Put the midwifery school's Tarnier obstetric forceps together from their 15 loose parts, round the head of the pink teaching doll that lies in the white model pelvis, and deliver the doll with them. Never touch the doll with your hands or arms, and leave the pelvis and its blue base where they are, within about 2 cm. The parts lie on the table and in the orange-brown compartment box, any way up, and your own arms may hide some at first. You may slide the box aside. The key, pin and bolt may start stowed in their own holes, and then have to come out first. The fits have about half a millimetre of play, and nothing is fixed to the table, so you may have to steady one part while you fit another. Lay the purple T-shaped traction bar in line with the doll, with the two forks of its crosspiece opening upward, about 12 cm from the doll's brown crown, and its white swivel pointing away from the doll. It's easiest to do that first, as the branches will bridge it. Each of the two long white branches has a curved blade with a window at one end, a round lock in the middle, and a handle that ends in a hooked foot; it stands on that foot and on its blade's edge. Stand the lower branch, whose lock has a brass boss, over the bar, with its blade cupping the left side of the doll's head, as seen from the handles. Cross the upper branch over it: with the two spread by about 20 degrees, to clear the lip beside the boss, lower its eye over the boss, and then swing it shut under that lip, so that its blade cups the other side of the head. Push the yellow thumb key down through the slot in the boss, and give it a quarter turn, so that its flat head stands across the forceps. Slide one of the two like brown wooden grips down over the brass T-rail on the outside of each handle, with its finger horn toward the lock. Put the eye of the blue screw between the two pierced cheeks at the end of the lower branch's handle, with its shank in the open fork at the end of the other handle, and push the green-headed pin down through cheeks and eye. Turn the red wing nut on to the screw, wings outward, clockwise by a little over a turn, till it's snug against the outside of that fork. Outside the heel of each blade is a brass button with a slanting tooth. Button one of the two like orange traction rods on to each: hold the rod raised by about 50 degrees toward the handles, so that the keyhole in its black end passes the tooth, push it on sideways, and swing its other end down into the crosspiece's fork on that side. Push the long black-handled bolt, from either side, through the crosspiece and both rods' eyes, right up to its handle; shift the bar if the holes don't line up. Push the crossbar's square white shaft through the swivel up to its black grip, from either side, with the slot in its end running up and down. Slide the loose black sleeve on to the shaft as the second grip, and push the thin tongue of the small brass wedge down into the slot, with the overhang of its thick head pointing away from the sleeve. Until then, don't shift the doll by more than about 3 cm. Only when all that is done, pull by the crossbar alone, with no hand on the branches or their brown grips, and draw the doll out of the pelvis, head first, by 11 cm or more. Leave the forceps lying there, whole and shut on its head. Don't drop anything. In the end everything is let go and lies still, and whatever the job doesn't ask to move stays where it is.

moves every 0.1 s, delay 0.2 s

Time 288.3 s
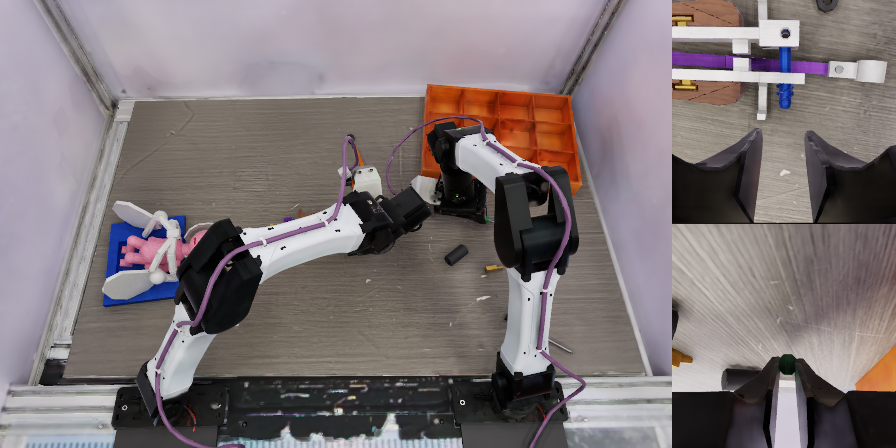C561 R574737383525597498519497598013 L512725368488578561598500520032

R510509490494497492490
R509507488494498493490
R509503489495498494490
R509501489495498495490
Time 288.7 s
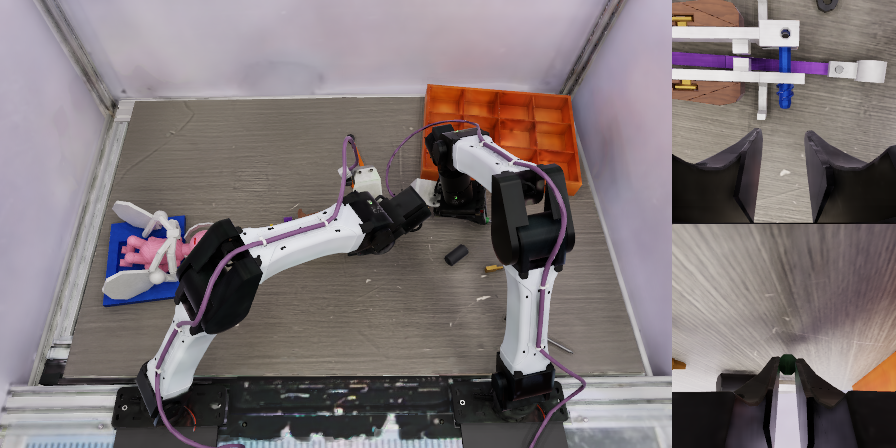C561 R574739383527596498518497598013 L512725368488578561598500520032

R509501488495498495490
R509501488495499495490
R508501488495499495490
R506500491496499496490
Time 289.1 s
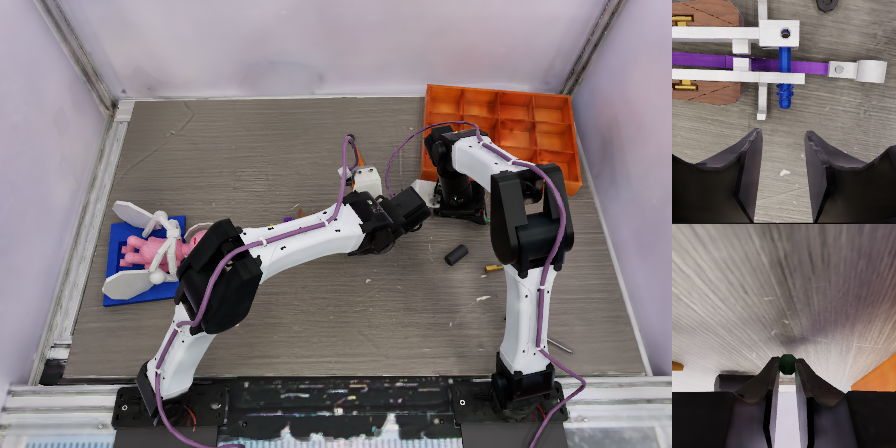C561 R575739383529596497517498599013 L512725368488578561598500520032

R504500493497500498490
R502500495
R500500497
hold
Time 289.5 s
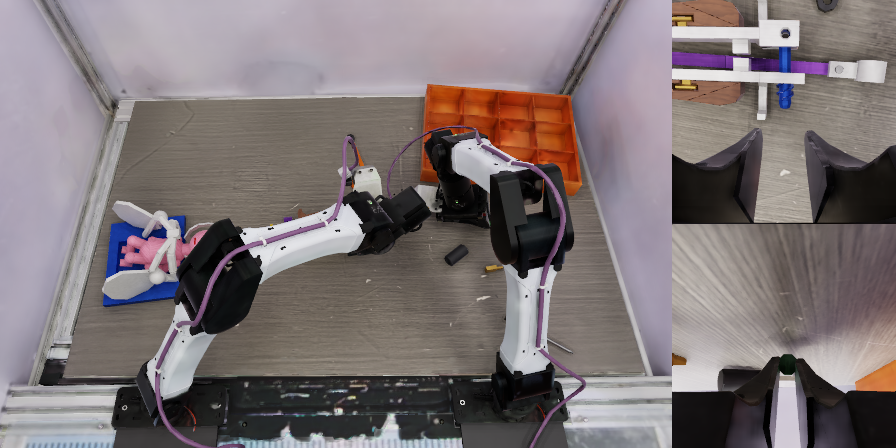C561 R576739381532595495516500599013 L512725368488578561598500520032

hold
hold
hold
hold
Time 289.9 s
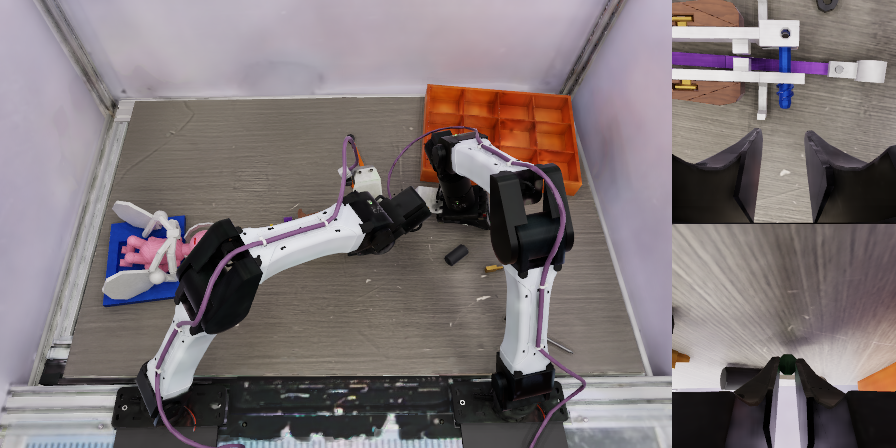C561 R577739380532595494516501599013 L512725368488578561598500520032

R499503501
R499505501
R499507501
R499509501
R499508501
R499506502
R498504504
R498503504
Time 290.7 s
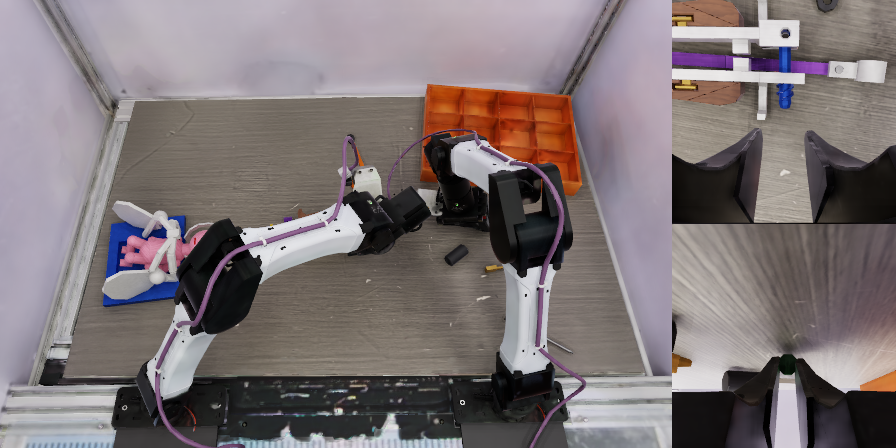C561 R577741379532594493516502599013 L512725368488578561598500520032

R498503504
R498503504
R499503503
R499502502
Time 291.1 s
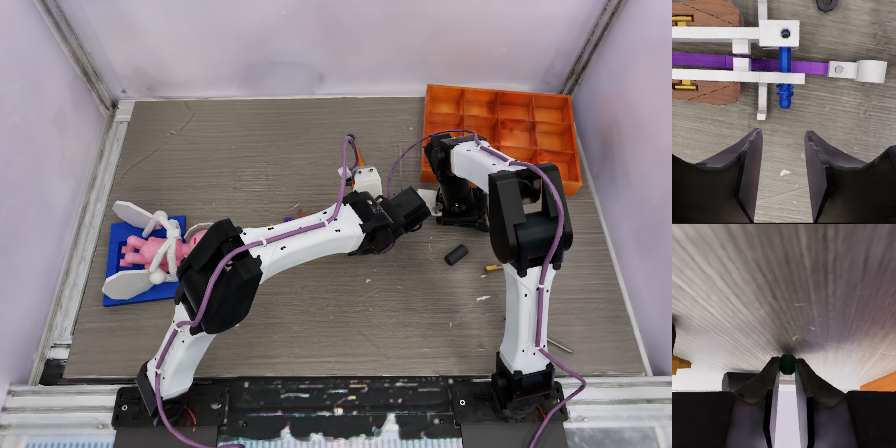C561 R577741380532595493516501599013 L512725368488578561598500520032

hold
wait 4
R499501500500500500520 L500499501498501500495
R499501500500499500520 L500498502497502500495
R499501500500500500518 L501496503492505500500
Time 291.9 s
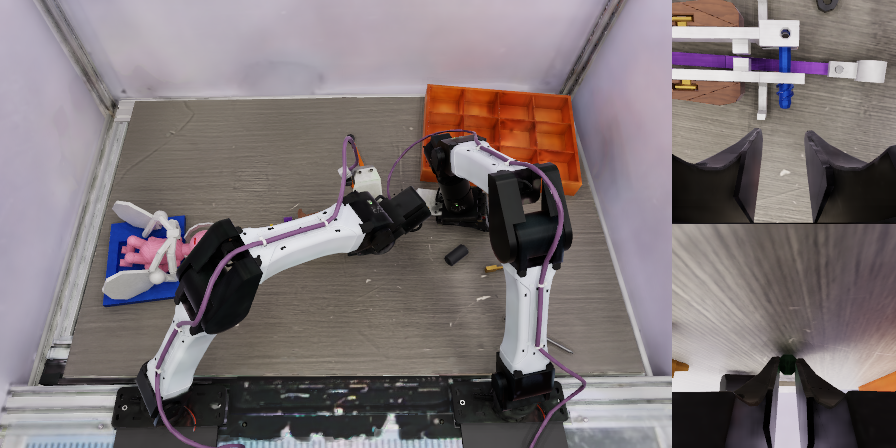C561 R577741380532595494516501599014 L512725368488578561598500520031

L501495505487507501500
R499496499 L498495508482509502500
R498493499 L494498508478511503500
R496483499501502502500 L488502502475513503500
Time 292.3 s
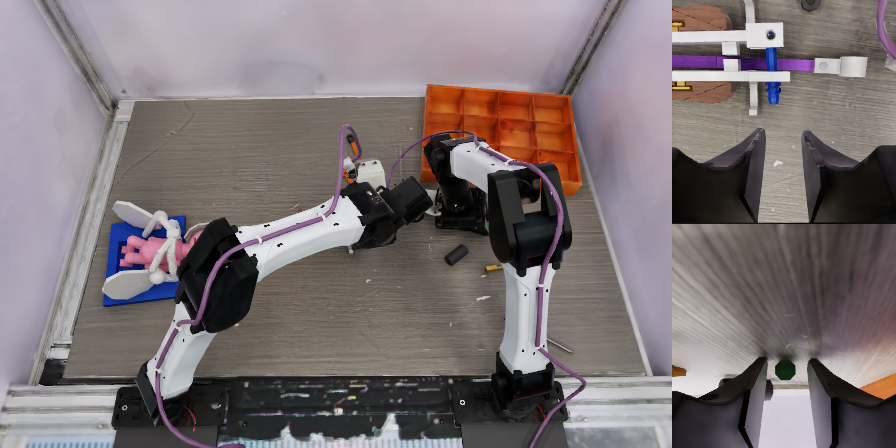C561 R576742381532595495516500599032 L515719370494582557599497515027

R494473498502504503500 L486502496474515502500
R495464497505511508500 L488505492479512502500
R496457498509516512500 L492508490485509503500
R497452497512520515500 L495512489490506503500
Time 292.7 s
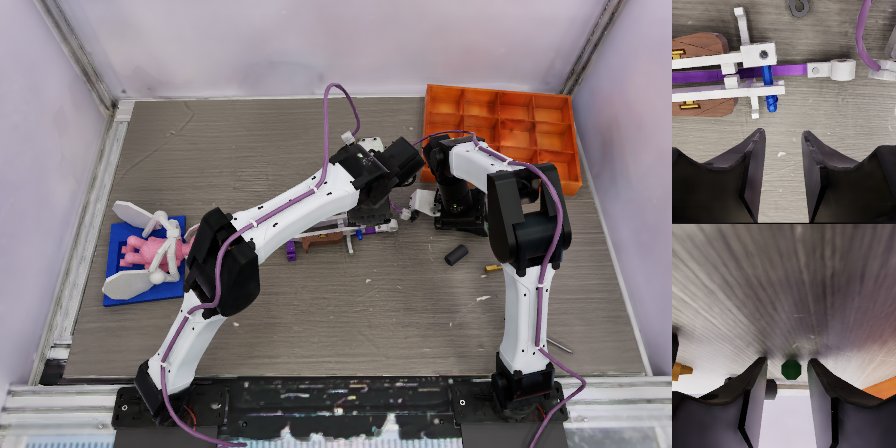C561 R575741379530595493518502598032 L514715374500591542600498506027

R499451496514522517500 L497514491493504503500
R502453494513524517500 L498512494495503502500
R501455493512524518500 L498511496496502502500
R499457491511524519500 L498511497497501502500
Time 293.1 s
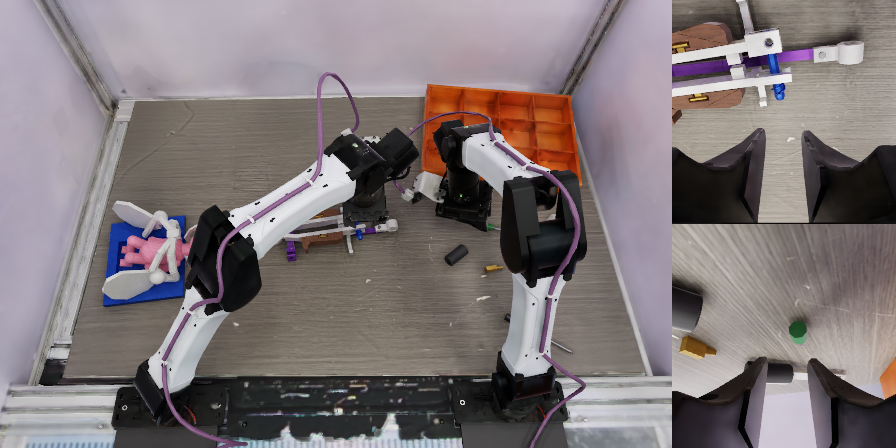C561 R574732379518598498532496595032 L513716372500593537600499503027

R497457490511524519500 L498509498497500502500
R496458490511522519500 L498506500
R495460490510520518500 L498503500
R495465491508517516500 L499499502
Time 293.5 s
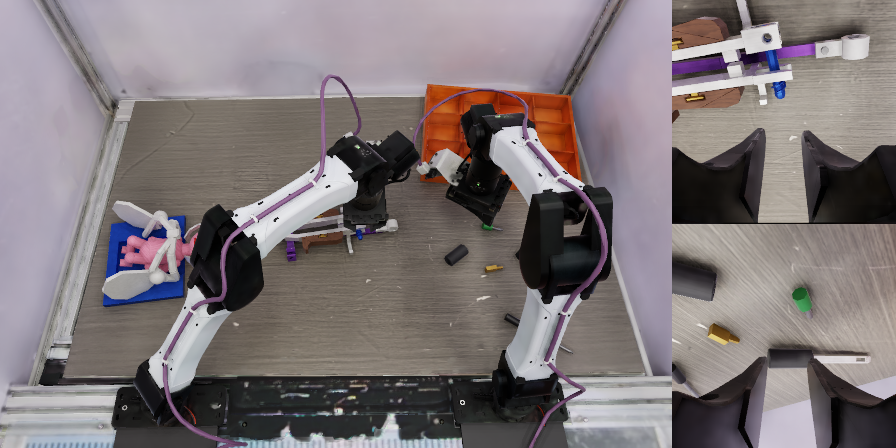C561 R574720377501600507555494583032 L513719371499594533600501501027

R496472491506514514500 L499496502
R497476492505512511500 L499496502
R497478494505510510500 L500496502
R498479494505509508500 L500496502
